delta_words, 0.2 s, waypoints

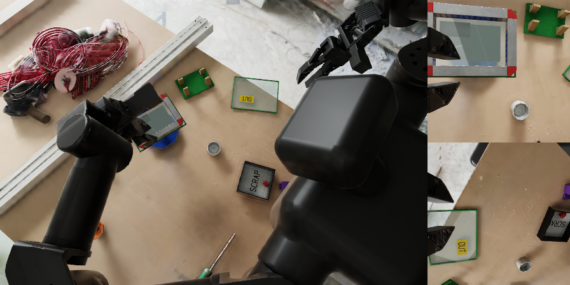R 303 821 447, -47 84 -28, -88 -45 14, 33. L -196 788 250, 22 97 15, 54 0 -84, 33. Camera 964, 0 96 27, 100 0 0

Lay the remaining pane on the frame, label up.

R right 12 down 4 away 6 tipaway 1 cw 2 tipleft 9 open 1 L away 1 tipaway 0 open 1
